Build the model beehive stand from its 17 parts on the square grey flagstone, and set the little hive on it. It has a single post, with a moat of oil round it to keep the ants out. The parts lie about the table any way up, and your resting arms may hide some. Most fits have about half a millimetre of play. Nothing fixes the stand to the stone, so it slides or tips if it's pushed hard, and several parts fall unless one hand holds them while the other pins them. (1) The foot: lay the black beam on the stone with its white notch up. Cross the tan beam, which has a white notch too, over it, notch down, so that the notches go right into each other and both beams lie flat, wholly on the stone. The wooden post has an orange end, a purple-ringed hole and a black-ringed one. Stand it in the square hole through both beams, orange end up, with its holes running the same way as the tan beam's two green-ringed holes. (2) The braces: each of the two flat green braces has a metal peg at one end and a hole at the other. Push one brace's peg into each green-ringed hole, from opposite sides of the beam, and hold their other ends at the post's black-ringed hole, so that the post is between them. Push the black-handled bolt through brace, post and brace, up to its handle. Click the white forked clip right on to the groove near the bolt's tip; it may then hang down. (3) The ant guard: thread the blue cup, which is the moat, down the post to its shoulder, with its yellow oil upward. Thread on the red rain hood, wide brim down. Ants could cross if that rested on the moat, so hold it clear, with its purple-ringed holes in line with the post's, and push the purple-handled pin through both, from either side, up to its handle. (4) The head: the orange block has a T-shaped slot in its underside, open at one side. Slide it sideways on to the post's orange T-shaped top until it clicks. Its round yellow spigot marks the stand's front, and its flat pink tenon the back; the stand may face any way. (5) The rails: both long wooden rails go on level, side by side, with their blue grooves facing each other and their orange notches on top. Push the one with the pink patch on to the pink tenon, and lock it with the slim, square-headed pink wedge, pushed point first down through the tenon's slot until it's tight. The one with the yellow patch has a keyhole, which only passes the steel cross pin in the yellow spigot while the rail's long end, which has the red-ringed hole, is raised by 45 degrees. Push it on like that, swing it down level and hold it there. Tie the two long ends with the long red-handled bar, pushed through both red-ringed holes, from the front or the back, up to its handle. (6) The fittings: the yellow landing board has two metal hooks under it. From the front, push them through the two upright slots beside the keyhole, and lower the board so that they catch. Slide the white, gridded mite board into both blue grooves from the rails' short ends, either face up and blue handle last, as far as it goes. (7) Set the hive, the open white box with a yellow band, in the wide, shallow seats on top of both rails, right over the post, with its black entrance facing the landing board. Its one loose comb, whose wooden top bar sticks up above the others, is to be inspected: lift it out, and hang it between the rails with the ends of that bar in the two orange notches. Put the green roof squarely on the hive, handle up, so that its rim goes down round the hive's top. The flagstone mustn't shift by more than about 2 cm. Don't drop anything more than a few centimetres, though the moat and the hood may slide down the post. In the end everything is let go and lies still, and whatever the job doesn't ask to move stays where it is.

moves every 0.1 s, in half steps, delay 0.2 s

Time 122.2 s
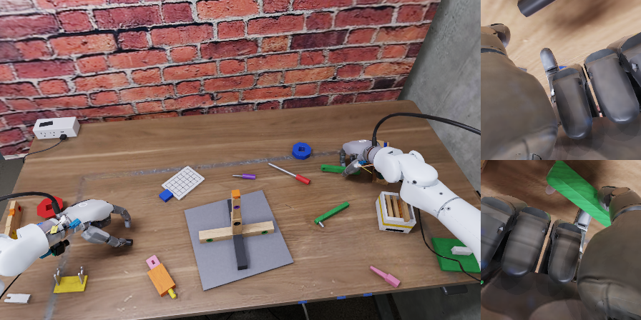C550 R584707419498600501482500402009e618629298 L424700354529596495499506600037e405631244

R444490446500494514493 L577492488487490492500
R463494466498496510493 L552494490493496495500
R465492466500496510493 L553494496495494495500
R458488457502496512493 L562492504493490495500
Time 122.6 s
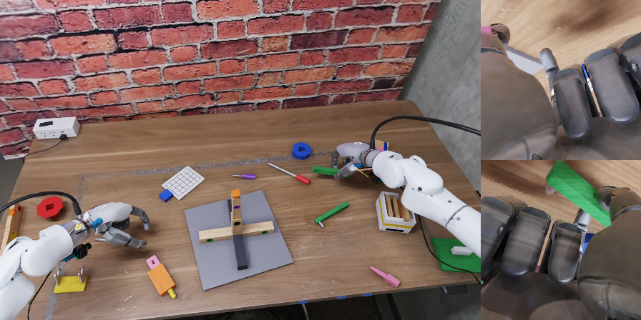C550 R574702411489599501486499401009e624629292 L438699352534593490492514599037e405633236

R448490445502494514493 L583488503491490491500
R465496464501496508493 L557492501495494493500
R467496464499496508493 L557496501499496494500
R461490455500496512493 L563498508501494494500
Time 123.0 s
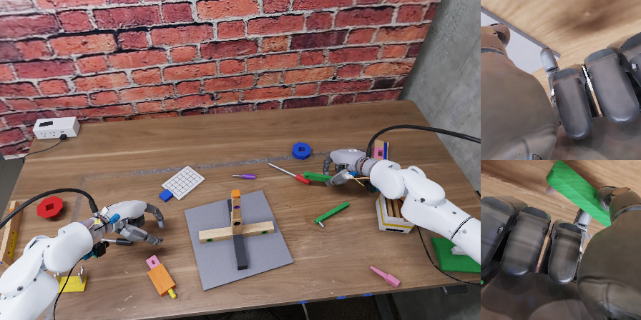C550 R566700403480598501489499401009e627629287 L448697353538592488486518597037e407636234

R450490445502496514493 L582494509501494492500
R468496462501498508493 L556496505501498494500
R468496460499496508493 L556496505505500495500
R461490455500496512493 L563498512509498495500
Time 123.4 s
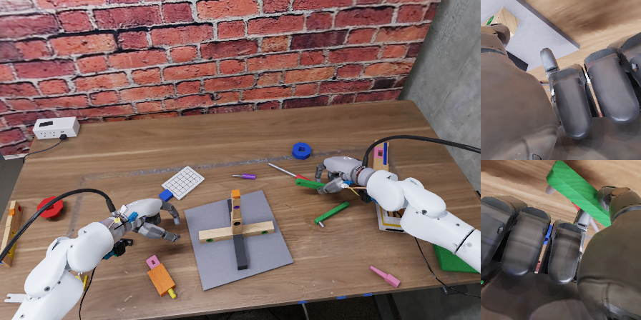C550 R558699395473596501491499400009e629629282 L459696355542590490483519597037e410640234

R450492445500494514493 L583498511511498494500
R468498462501496508493 L558500505507498495500
R470498463501496508493 L557502501507500495500
R461494455500496512493 L564502506511500496500
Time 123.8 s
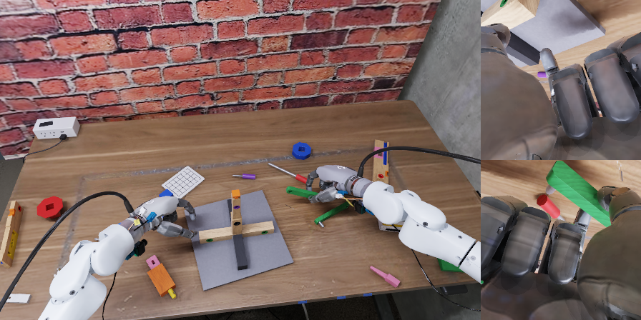C550 R551698386466594500494498400009e631630278 L470695357545589496482513597037e415644234

R449496441500496514493 L582502505511502494500
R466498460500496510493 L557504501507502495500
R468500460498496510493 L555504501507502495500
R460498457500496512493 L564502504511500496500
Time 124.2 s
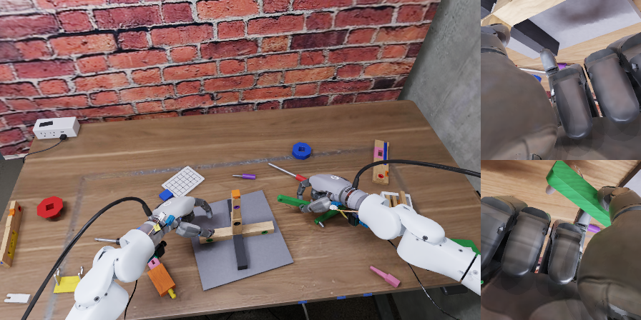C550 R543697378458591500497498400009e632631274 L482695359547588503482507598037e419649234

R448500445500494514493 L581506501511502496500
R464502460500496510493 L557504499505502497500e517512507
R464502460500496510493 L527502498e503502507
R455502454500496512493 L506498501
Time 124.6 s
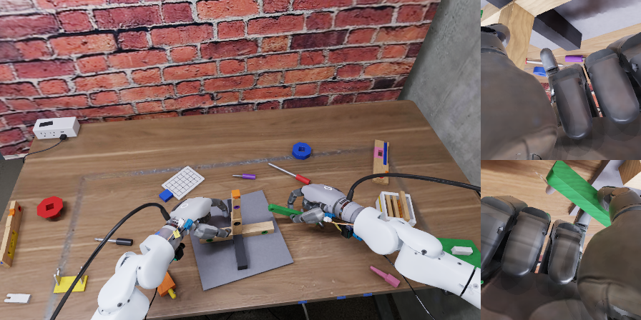C550 R535697370452588499500498400009e632632270 L493696360549587508482500598037e424652234

R443504442499494516493
R462506461498496510493 L504500499
R461510463498496510493
R455508462500496512493
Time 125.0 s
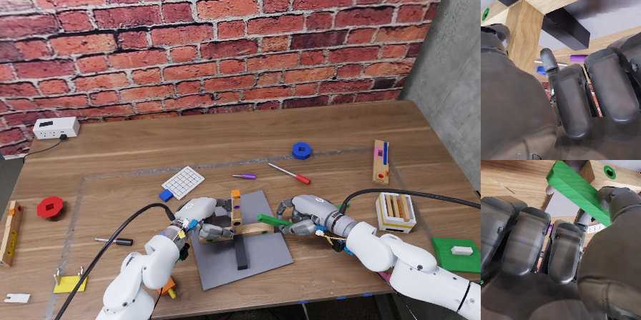C550 R527697361445583498502499400009e632635267 L494696360549587508482500598037e424652235

R451512454500494514493
R467512466498496510493
R474512475499498508493
R475512482501498508493
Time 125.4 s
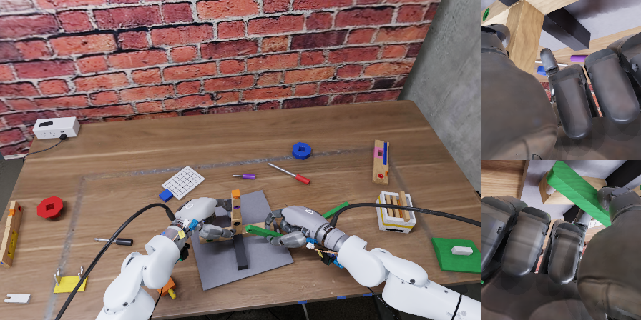C550 R519698354438579496506499400009e629638264 L495696360549587508483500598037e424652235

R477514482499498508493
R482512485
R487508490499498504493
R490506500
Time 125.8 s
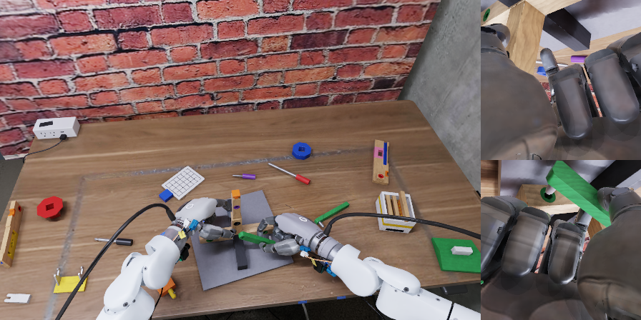C550 R514700351435575495507500400009e627641263 L495696360549587508483501598037e424652235

R494504511
R493500517
R493498517
R494500511
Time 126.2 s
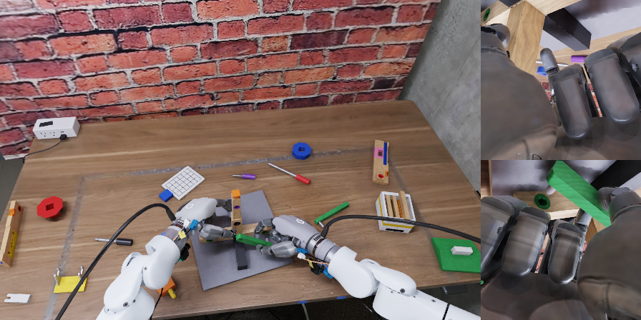C550 R512701351433574494508499400009e626642263 L495696360549587508483501598037e424652235

R497500508
hold
hold
hold
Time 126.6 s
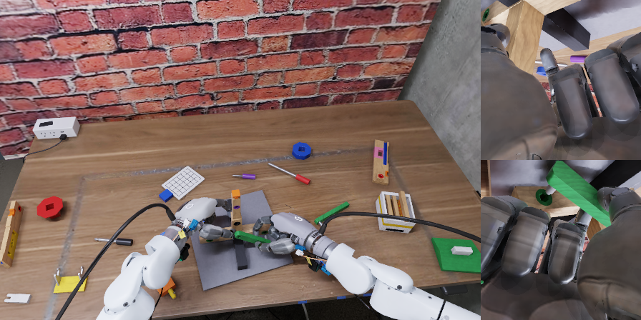C550 R512701352433574494508499400009e625643264 L494696360549587508482501598037e424652235

L508510499
L512518500
L516522499500500498500
R496496497 L517520497
R496496497 L517518495
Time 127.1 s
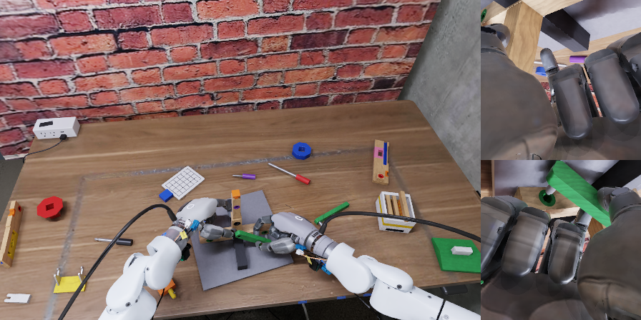C550 R512702353434575495507499400009e625643264 L495697361549587510482500598037e425653235

L509516497
L504514503
L504516503
L504512503
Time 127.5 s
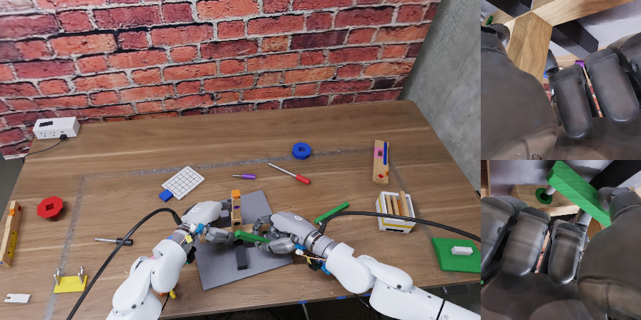C550 R511701352433574494508500400009e625643264 L498700360550586509482500598037e427654236

L500508500500500500461
L498504502500500500461
L496506501500500502478
L496504501500498502478
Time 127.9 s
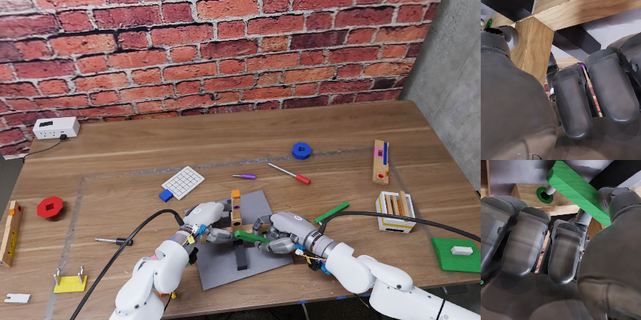C550 R511701352433574494508500400009e625643264 L499701360550586509483500598024e428654236

L496504499500498502478
L496504499
L496504501
L496504501
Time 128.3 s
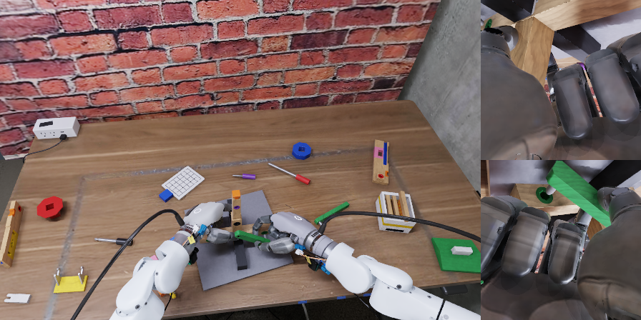C550 R511701352433574494508500400009e625643265 L499701361550586509482499598024e428654236

L496504499
L496504499
L496504501
L496504501
L496504499
L496504499
L496504501
L496504501
L496504499
L496504499
L496504501
L496504501
L496504499
L496504499
L496504501
L496504501
L496504499
L496504499
L496504501
L496504501
L496504499
L496504499
R499500506 L496504501
R498500512498502498493 L496504501
R498500512 L496504499
R496496510 L496504499
R495496507 L496504501
R496498510 L496504501
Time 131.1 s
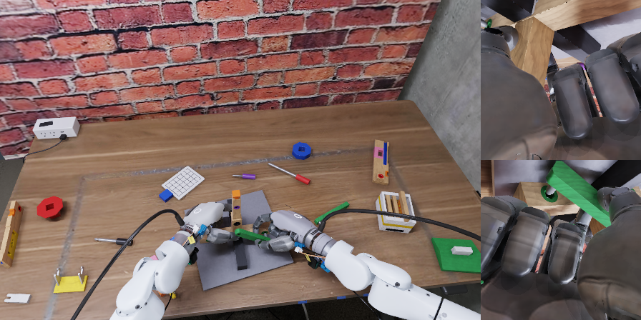C550 R512701354434575495507499400009e624644265 L499701361550586509482499598024e428654236

R498500514 L496504499
R499500516 L496504499
R498498512 L496504501
R498498512 L496504501
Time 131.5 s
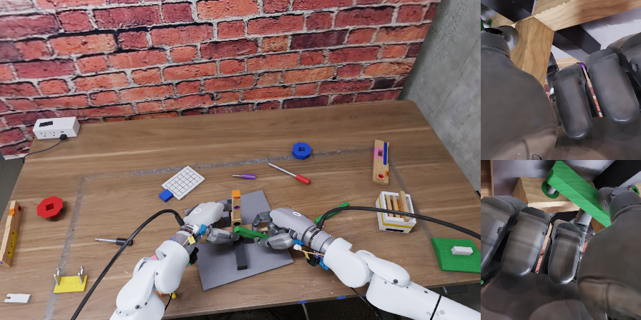C550 R511701356434575494507499400009e624644266 L499701361550586509482499598024e428654236

R497498516 L496504499
R497498516 L496504499
R498498512 L496504501
R499498508 L496504499
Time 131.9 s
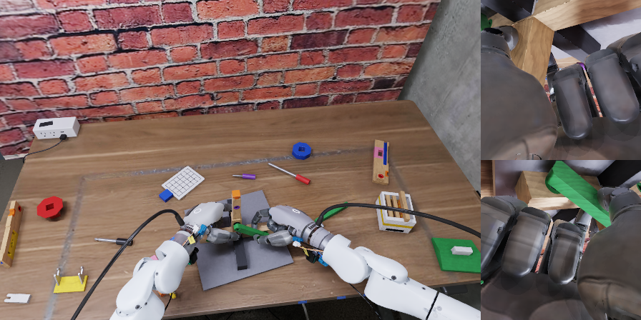C550 R511701358434575494507498400009e623644267 L499701361550586509482499598024e428654236

R499498506 L496504499
R499498504 L496504501
L496504501
L496504499
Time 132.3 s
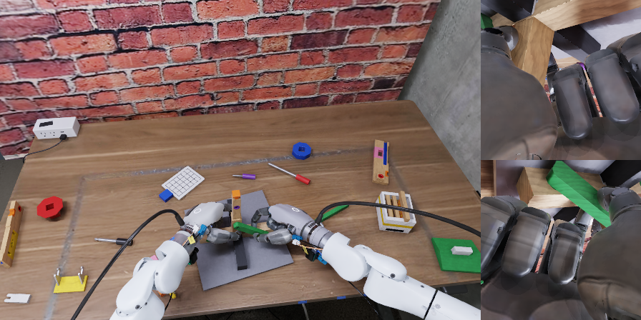C550 R511701359434575494507498400009e622645268 L499701361549586509482499598024e428654236

L496504499
L496504499
L496504499
L496504499
L496504499
L496504499
L498504500
L498504500
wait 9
L498502500498500500518
L498502500498500500518
L498502500500500500516
L504492503
L504490501
L506490501
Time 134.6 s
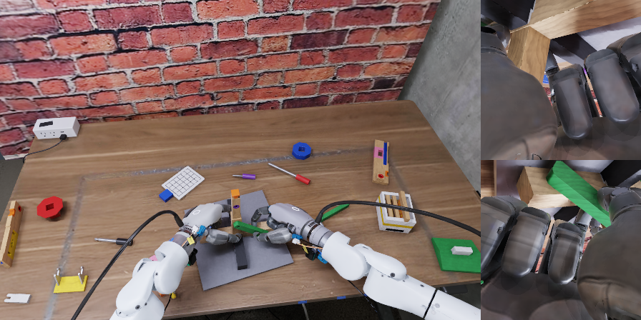C550 R511701359434575494507499400009e622645268 L498703360549587509481501598037e428654236

L506490501
L490484500
L478482496
L472480498
L488482500
L492482499
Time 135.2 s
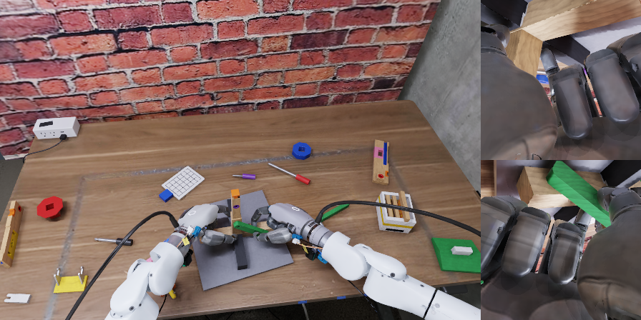C550 R511701359434575494507499400009e622645268 L495703360549587509481501598037e426653235

L494482497
L490482498
L492482499
L492482499
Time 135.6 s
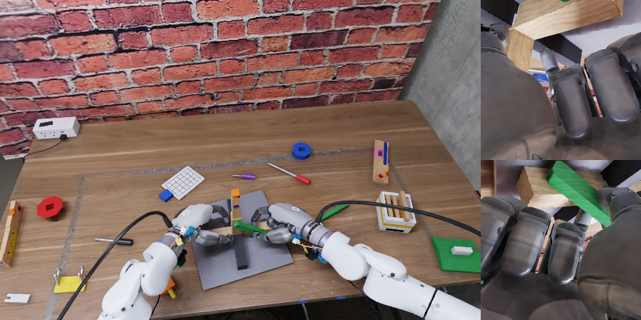C550 R511701359434575494507499400009e622645268 L491702359549587509481501598037e424652234

L492484499
L496484499
L500486500
L504486501
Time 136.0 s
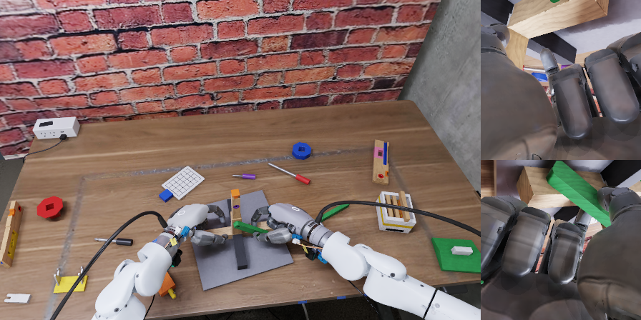C550 R511701359434575494507499400009e622645268 L489701359549587509481501598037e423651233

L506486501
L508486501
L508486501
L506490503
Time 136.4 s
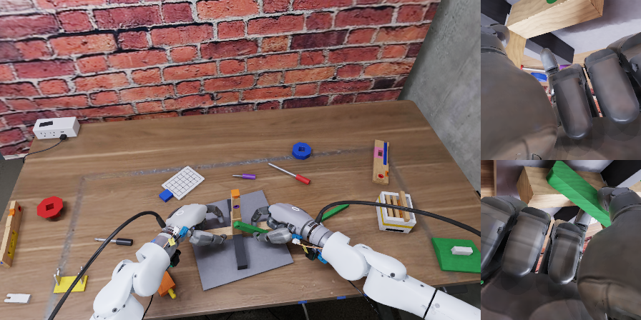C550 R511701359434575494507499400009e622645268 L488701359549587509481500598037e422651233

L504492503
L504492501
L504492501
L504492503
L504492503
L504492503
L504492503
L504492503
L504494501
L502496500
hold
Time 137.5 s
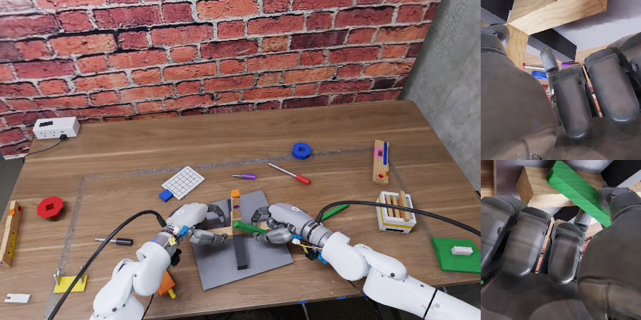C550 R511701359434575494507499400009e622645268 L489700359549587509482500598037e422651233

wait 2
L487486506497502516500
L472476512497504532500
L465466517500504538500
L468472513498504538500
L468480509496506538500
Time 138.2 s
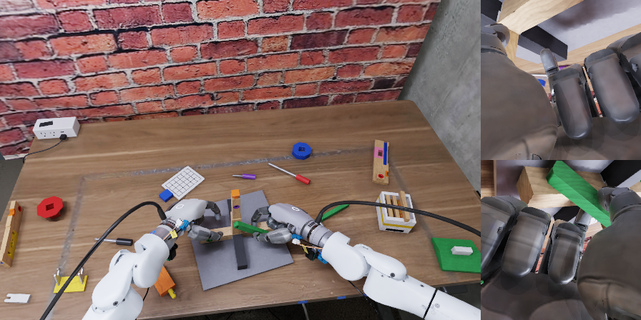C550 R511701359434575494507499400009e622645268 L485698360536593507483499599037e420649236

L468480511498506538500
L464482508498506538496
L466484507498506538500
L465488506498506540500
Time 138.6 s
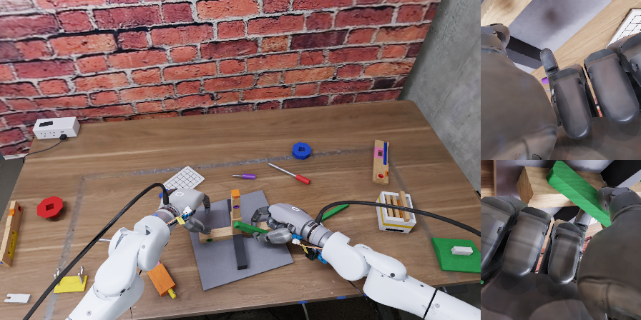C550 R511701359434575494507499400009e622645268 L477695361510599503487498599037e416645242

L465490504496506538500
L463494502496506538500
L459496502498506538500
L460500498498508538500
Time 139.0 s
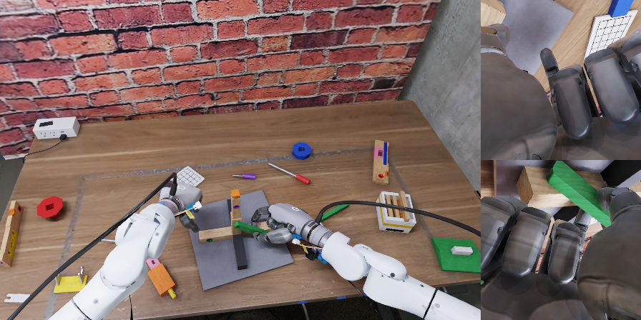C550 R511701359434575494507499400009e622645268 L469693362482598501491498600036e413641249

L458504495496508538500
L455510493496506540500
L451514492498506540500
L446524485498508538500
